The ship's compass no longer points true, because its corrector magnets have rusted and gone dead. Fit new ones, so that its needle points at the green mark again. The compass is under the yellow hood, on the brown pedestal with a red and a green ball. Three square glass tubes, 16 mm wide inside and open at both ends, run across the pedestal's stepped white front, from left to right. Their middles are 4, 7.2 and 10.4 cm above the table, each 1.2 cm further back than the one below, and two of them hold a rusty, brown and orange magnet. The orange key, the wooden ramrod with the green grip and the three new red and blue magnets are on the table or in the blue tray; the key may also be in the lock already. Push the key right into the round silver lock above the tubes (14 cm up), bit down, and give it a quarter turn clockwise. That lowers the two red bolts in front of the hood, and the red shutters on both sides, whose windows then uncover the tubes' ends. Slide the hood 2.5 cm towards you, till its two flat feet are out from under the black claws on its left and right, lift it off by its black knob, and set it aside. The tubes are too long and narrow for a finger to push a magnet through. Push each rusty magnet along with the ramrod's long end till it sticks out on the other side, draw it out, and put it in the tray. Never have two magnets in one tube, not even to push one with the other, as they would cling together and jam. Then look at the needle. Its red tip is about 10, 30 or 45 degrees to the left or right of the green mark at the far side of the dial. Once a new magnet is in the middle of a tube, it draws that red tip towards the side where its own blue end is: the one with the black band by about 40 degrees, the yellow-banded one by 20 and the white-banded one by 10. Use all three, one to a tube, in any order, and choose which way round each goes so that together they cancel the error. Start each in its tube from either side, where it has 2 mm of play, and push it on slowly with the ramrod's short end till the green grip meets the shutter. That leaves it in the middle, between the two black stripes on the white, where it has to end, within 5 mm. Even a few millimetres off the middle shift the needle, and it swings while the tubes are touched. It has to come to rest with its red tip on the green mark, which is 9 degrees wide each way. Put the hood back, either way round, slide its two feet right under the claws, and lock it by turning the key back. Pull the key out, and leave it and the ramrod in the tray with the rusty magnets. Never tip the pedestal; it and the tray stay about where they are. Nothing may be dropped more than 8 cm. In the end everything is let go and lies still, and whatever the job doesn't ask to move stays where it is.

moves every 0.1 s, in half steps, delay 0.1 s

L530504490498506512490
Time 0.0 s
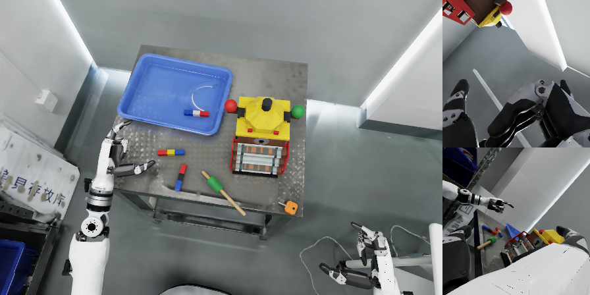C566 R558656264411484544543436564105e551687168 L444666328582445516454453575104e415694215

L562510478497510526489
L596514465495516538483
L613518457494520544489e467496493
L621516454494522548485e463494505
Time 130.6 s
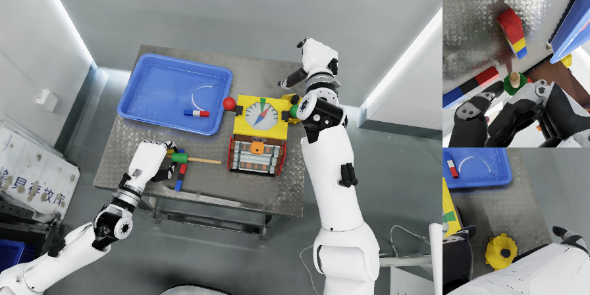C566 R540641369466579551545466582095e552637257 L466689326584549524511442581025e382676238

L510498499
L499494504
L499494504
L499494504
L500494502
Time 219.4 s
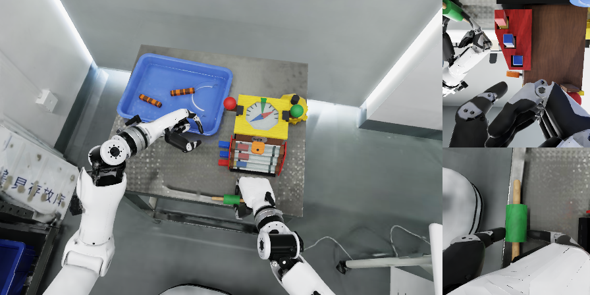C566 R507695298458591503506499600025e562677219 L483666332596522483518500598020e420676259

hold
R500470500500500502490
R500438500
R503402508509506525490
R508386515514512546490e474522486
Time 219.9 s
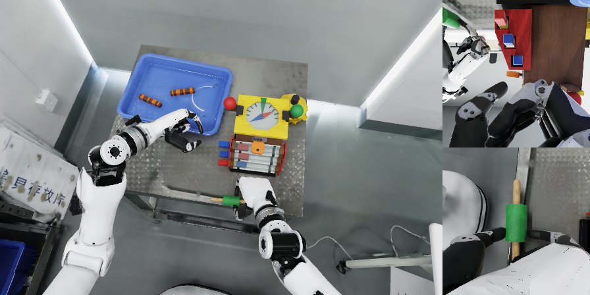C566 R507685298451587504508500600025e561678220 L483666332596522483518500598020e420676259

R508414503511512556490e451548463
R489440492508508560490
R491460495508512560490
R494468497508512560490
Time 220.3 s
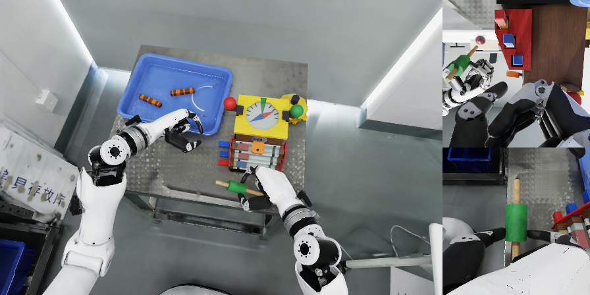C566 R510669299421560516518497598025e553684214 L483666332596522483518500598020e420676259

R494478497506512561490
R496480499506512561490e401538454
R496482501508512562490 L513496482492502485510
R496482501508512564490 L525492463484504470510
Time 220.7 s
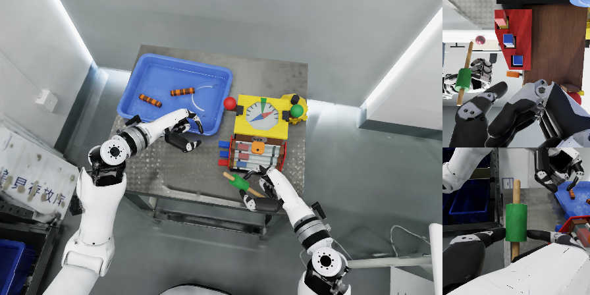C566 R510664299407527525526501597025e539691206 L484665331596520482518501598021e421677258

R496484501508514564490e419514455 L540494443476508456514
R497486504508514562490e429508456 L547492434469510447511
R506502503506514559490 L548492428467508443510
R506510503506514561490 L548490428468508441507
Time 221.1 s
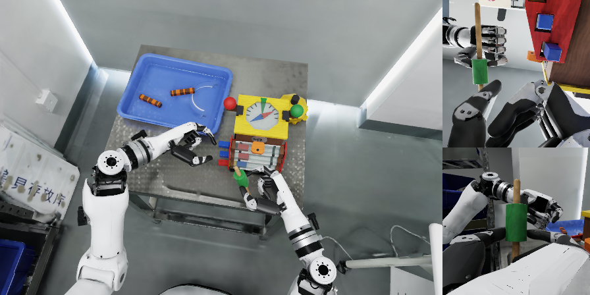C566 R511660300407483534533507594025e524694198 L492663320596485476526510596034e429683249

R500522502506514559490e471502446 L545494435469508447506e540528427
R504538503505514551490e493502447 L542496443474506454500e527522435
R510542501501510536490 L542502457483504476500
R508532501500506526490 L549504466491504489500
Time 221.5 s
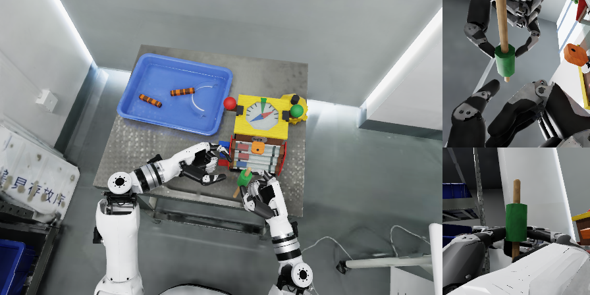C566 R511665301426446539536517592025e516694189 L502661307583448478536519592037e438688236

R504510501502504514490e501500490 L530498484
R500504500e507502493 L511500491
R504500501
R504498501
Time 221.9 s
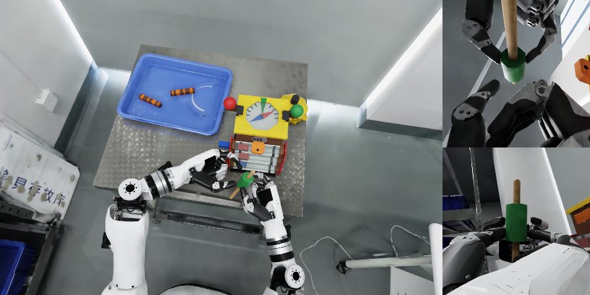C566 R511667301430441540536519591025e515694187 L505661304581446478537519591037e440689232

R504496501
R502496500
R502496500
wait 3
L513502496
L526504489500498502500
L528504486
L526502485
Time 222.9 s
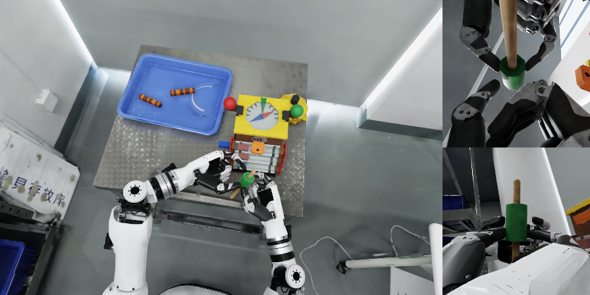C566 R512667301430441540536519591025e516694187 L509661303582447479536519591037e440689232

L515502492e486504500
L505502497e488502502
L498504502502500500460
L500500500500500500460
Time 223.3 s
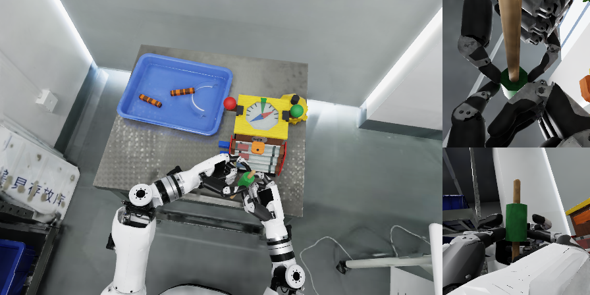C566 R512667301430441540537519591025e516694187 L511661302582447478536518591025e439690231

L500502502500500500480
L500502502500500500480
L500502502500500500480
hold
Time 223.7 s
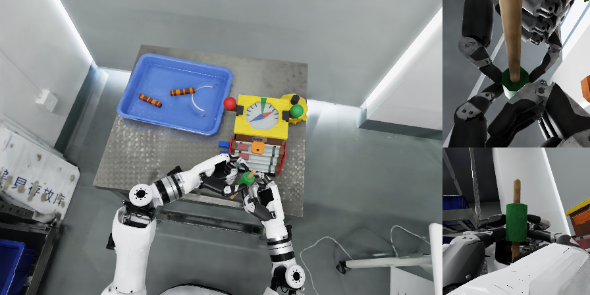C566 R512667301430441540537519591025e516694187 L512661302582447478536518591025e439690231

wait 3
R500500500500500500523
R500500500500500500523
R500500500500500500517
R500500500500500500505 L500496500
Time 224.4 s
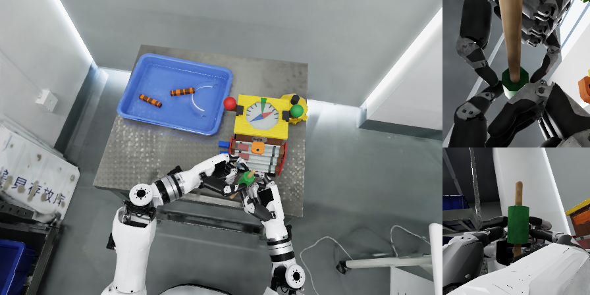C566 R512667301430441540536519591035e516694187 L511662302582447479536519591025e439690231

L500496500
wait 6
R517510492 L486482510511494512490
R537518483 L475466521523488525490
R532522470e546502460 L463456531535484537490
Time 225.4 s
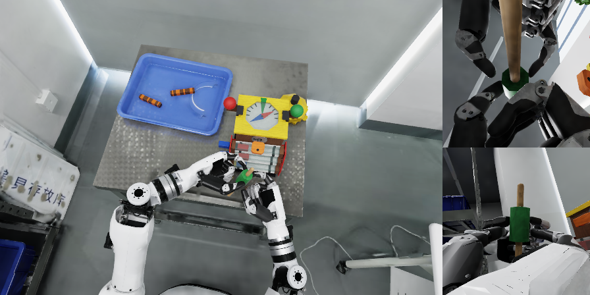C566 R514667300430440539536518591036e517694186 L510660304585452479532517593025e436689234

R518520460e548500446 L456458538540482544490e420474584
R506518440 L452474542544482548490e413468579
R496514427 L452492542546482551490
R489510436e524486425 L465502532535486539490
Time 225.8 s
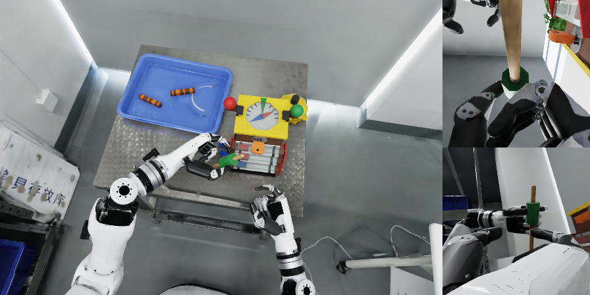C566 R517668289430440539537517591036e524693176 L499654313598492484515495599025e422684248

R493510451e537486436 L475506523525490528490
R502512472 L479508519521490525490
R501510490 L477508519521490525490e491494507
R498504498e532496490 L477508519521492523490e500500500
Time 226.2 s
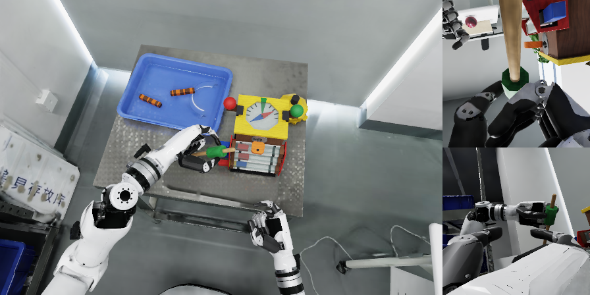C566 R516669283430441540537518591036e528691167 L493655318599514493510480598025e415681253

Re540496491 L482510516519492523490
R502506498 L479516517519490525490
R502506500 L479514517521492525490e495502495
R500504500 L468526528530486534490e494510483
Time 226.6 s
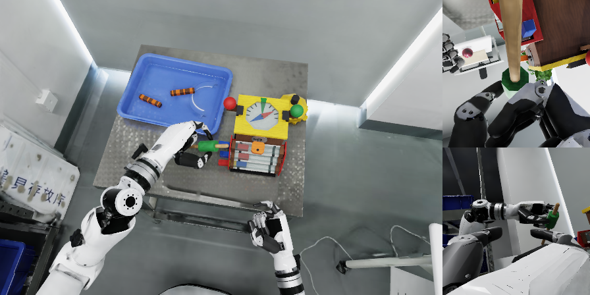C566 R516669283430441540536518591036e532691167 L489656322595530503507466594025e412680253

Re529496496 L459544535535482541490
Re533496494 L459570535536482545490
L459588535534482545490e485530446
L487574518520490531490e515532450
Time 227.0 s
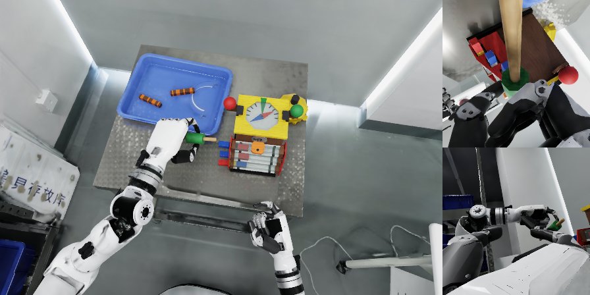C566 R516670283430441540537518591036e534691166 L480666331580553528508443582025e410682249

L516554502508496515490
L516522498505498507490
L509514495
L502506498
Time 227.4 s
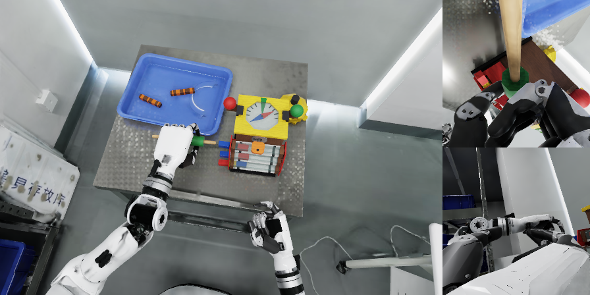C566 R516670283430441540536518591036e535691166 L481672332576557532510440580025e412686244

L502506498
L502506498
L502504498
L502504498
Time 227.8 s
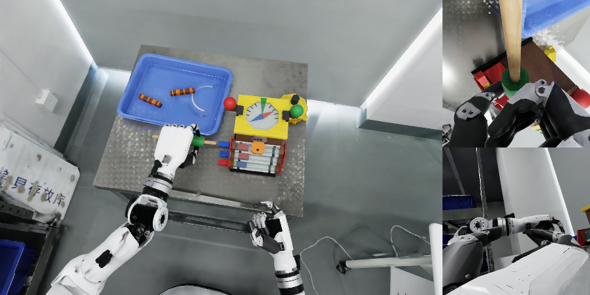C566 R516670283430441540536519591036e535691166 L481672331576557532511441580025e412686244

hold
hold
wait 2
L506500501
L512502500
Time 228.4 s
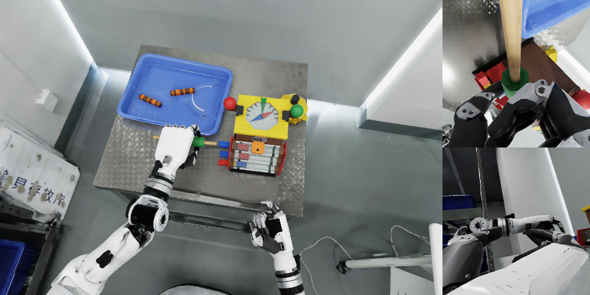C566 R516670283430441540536519591036e535691166 L482673331576557532511441580025e413686244

L512500500500502502490
L512494500
L512492500e530508490
L512494498e532510484
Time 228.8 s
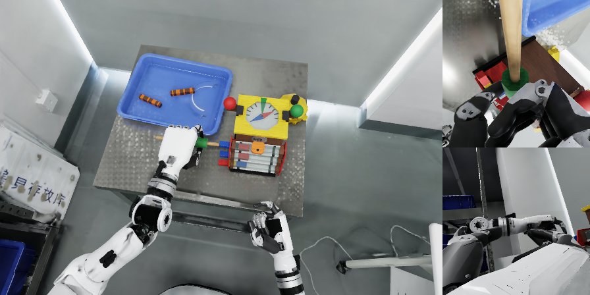C566 R516670283430441540536519591036e535691166 L484673331575558531512441580025e414686244

L512500498
L512500500
L512498500
L514496498
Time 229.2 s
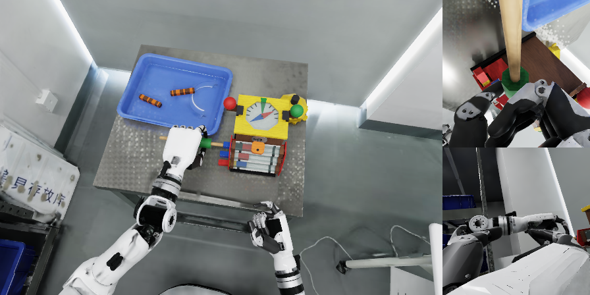C566 R516670283430441540536519591036e535691166 L487673330575558531512441580025e419687243

L514496498
L514496498
L514496500
L514496500
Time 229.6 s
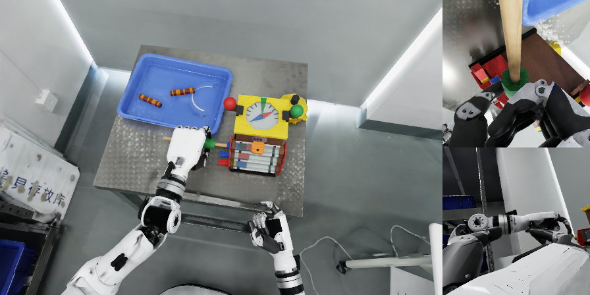C566 R516670283430441540536519591036e535691166 L489673330575558531512441580025e421687243

L514496500
L514496498
L514498498
L514498498
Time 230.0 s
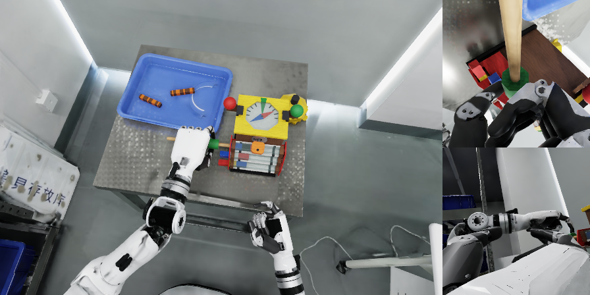C566 R516670283430441540536519591036e535691166 L492673330575558531512441580025e423687243

L514496500
L514496500
L512496500
L514496500
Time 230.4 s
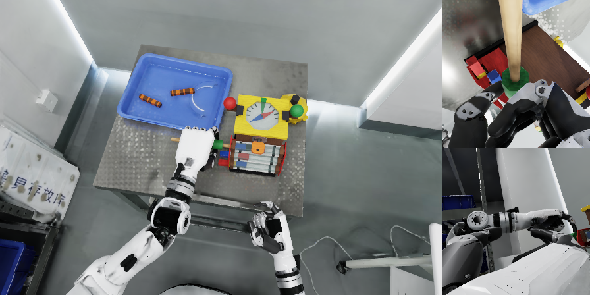C566 R516670283430441540536519591036e535691166 L494673329575558531512442580025e425687243

L516496498
L514496498
L512498500
L512498500
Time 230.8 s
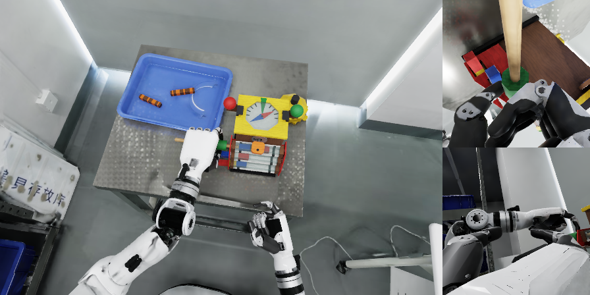C566 R516670283430441540536519591036e535691166 L497673329575558531512442580025e427686244

L512498500
L510496501
L506496501
L506496501
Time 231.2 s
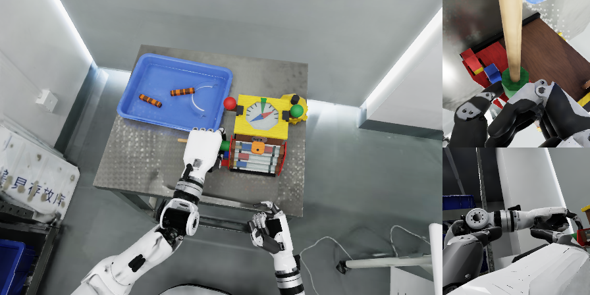C566 R516670283430441540536519591036e535691166 L499673329575558531512442580025e428686244

L504496501
L504496501
L500500500
hold
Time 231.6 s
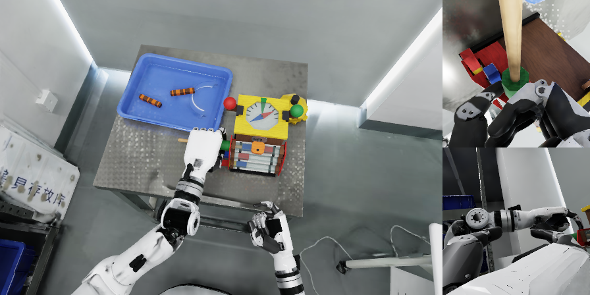C566 R516670283430441540536519591036e535691166 L499673329575558532512441580025e429686244

hold
hold
hold
L471500504
L442500508
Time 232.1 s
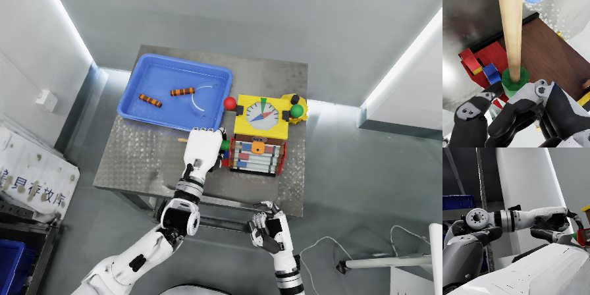C566 R516670283430441540536519591036e535691166 L498673329576558530513441580025e427686243

L432498513
L442498508
L463484505
L477470503
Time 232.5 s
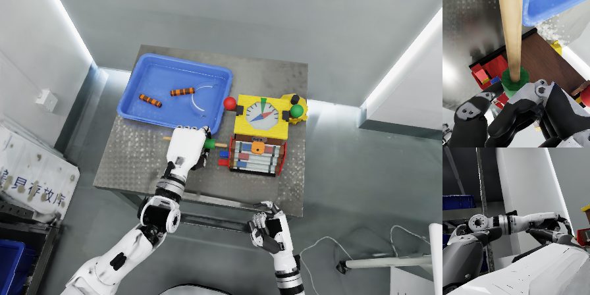C566 R516670283430441540536519591036e535691166 L487673330575558531512442580025e419687243

L470462498
L450464493
L452526494e471516462
L466584495e477528432
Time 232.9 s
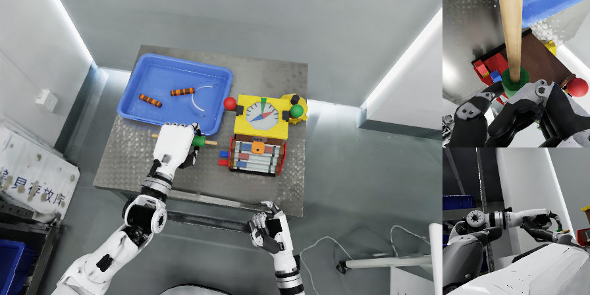C566 R516670283430441540536519591036e535691166 L480668329576557532512439579025e415687242

L495590491494498501490
L515552494
L519514496
L506506499
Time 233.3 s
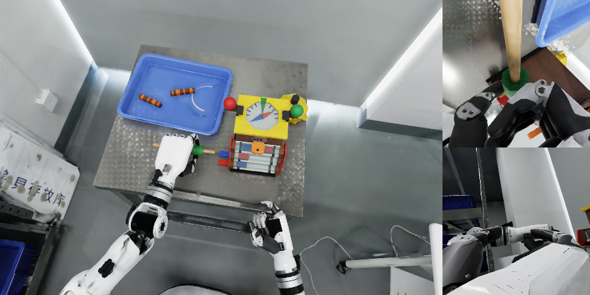C566 R516670283430441540536519591036e535691166 L481680328575558531512442580025e414690235

hold
hold
L504502501
L510502499
L512502498
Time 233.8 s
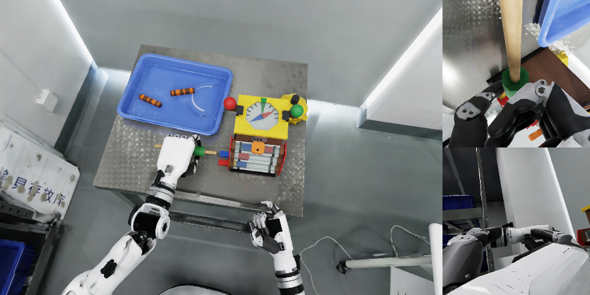C566 R516670283430441540536519591036e535691166 L482681328575558531512442581025e415690235

L512498498
L514496500
L514494500
L512496500
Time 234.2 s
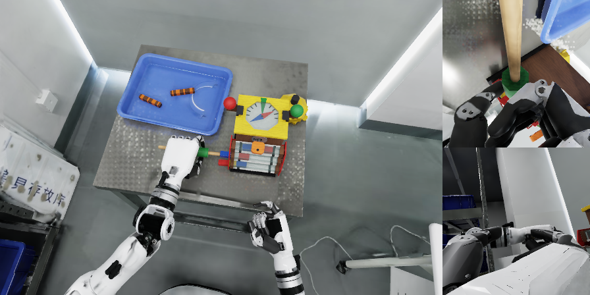C566 R516670283430441540536519591036e535691166 L485681327575558531512442581025e417690235

L514496500
L514496500
L514496500
L514496500
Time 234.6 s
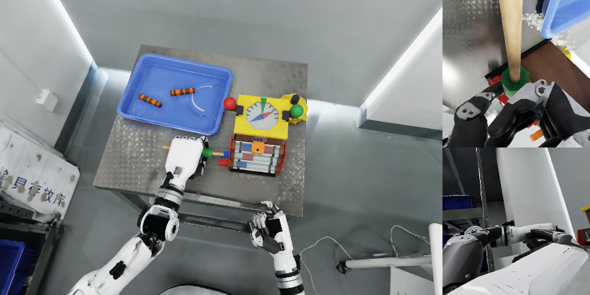C566 R516670283430441540536519591036e535691166 L487681327575558531512442580025e419690236

L512496500e501496508
L512496500e501496510
L514498500
L512498500
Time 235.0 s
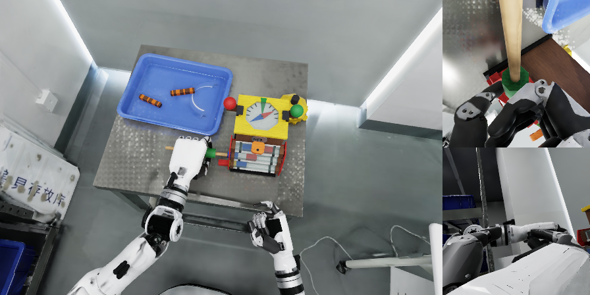C566 R516670283430441540536519591036e535691166 L490681327575558531512442581025e421690237

L514496500
L514496500
L514498500
L514498500
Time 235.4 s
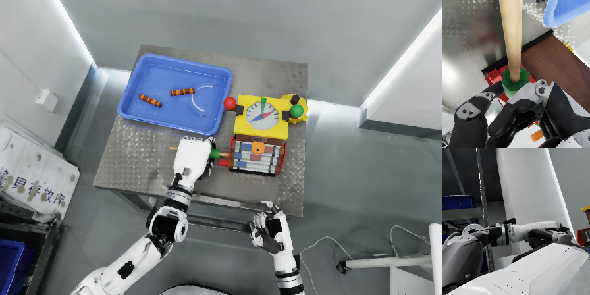C566 R516670283430441540536519591037e535691166 L492681326575558531512442581025e423690237

L514496500
L514496500
L512498500
L514498500
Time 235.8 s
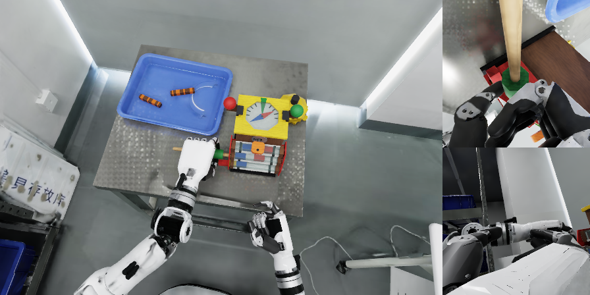C566 R516670283430441540536519591037e535691166 L495681326575558531512442581025e425689237

L514496500
L512496500
L512498502
L510498501
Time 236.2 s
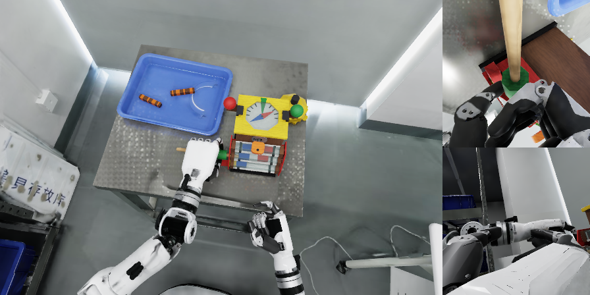C566 R516670283430441540536519591037e535691166 L497681326575559531512442581025e426689237

L508496501
L508498501
L508498501
L506496501
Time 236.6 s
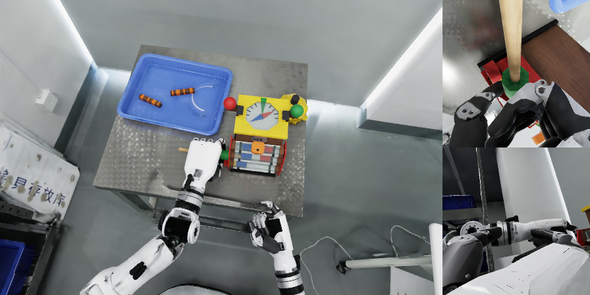C566 R516670283430441540536519591037e535691166 L498681326575558531512442581025e427689237

L500500500
hold
hold
hold
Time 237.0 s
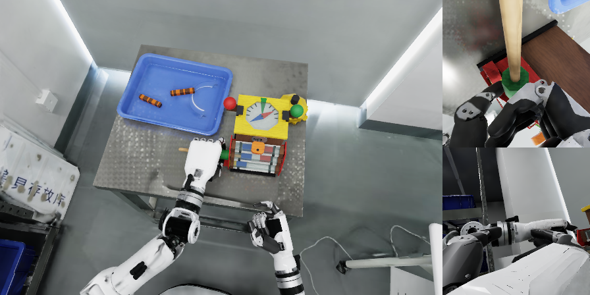C566 R516670283430441540536519591037e535691166 L498681326575558531512442580025e426689237

hold
L471500504
L442500508
L432500513
L442498510
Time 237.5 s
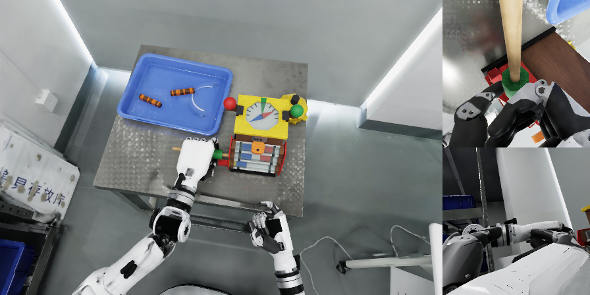C566 R516670283430441540536519591037e535691166 L490681327575558530512442581025e422690237

L463484505
L477468503
L468464498
L448466497
